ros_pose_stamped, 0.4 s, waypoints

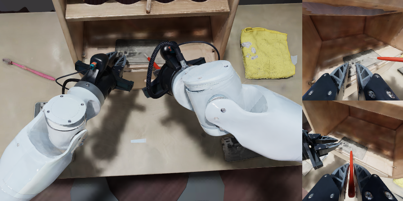R 487 -38 250, 54 30 -79, 48 -88 -1, 9. L 551 69 204, 80 -38 -45, -43 -90 0, 19. Camera 234 8 835, 30 -3 -96, -4 -100 2
right_pose: {position: {x: 0.4871, y: -0.0378, z: 0.2496}, orientation: {x: -0.917, y: -0.232, z: -0.313, w: 0.083}}
right_gripper: {position: 0.0095}
left_pose: {position: {x: 0.5511, y: 0.0695, z: 0.2041}, orientation: {x: 0.832, y: -0.187, z: 0.509, w: 0.116}}
left_gripper: {position: 0.0186}

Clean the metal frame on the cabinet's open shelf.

right_pose: {position: {x: 0.4933, y: -0.0321, z: 0.2496}, orientation: {x: -0.918, y: -0.232, z: -0.311, w: 0.083}}
right_gripper: {position: 0.0000}
left_pose: {position: {x: 0.5511, y: 0.0695, z: 0.2021}, orientation: {x: 0.832, y: -0.188, z: 0.509, w: 0.116}}
left_gripper: {position: 0.0185}
